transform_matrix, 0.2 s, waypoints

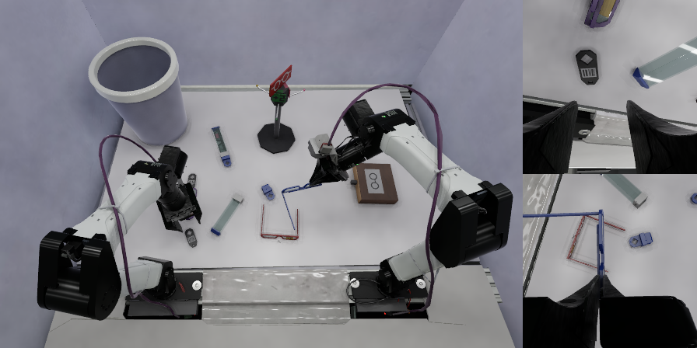R 232 -95 195, -22 81 -54, 96 26 1, 3. L 163 248 76, 5 -5 -100, 41 -91 6, 50. Camera -112 42 851, 49 0 -87, -1 -100 0
right matrix: -0.147 0.965 -0.217 0.232 0.524 0.262 0.811 -0.095 0.839 0.005 -0.544 0.195; gripper: 0.003
left matrix: 0.909 0.414 0.046 0.163 0.416 -0.908 -0.049 0.248 0.021 0.064 -0.998 0.076; gripper: 0.050

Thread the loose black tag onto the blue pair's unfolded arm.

right matrix: -0.147 0.965 -0.217 0.232 0.523 0.262 0.811 -0.095 0.839 0.006 -0.544 0.195; gripper: 0.000
left matrix: 0.910 0.415 -0.003 0.152 0.415 -0.910 -0.008 0.258 -0.006 0.006 -1.000 0.056
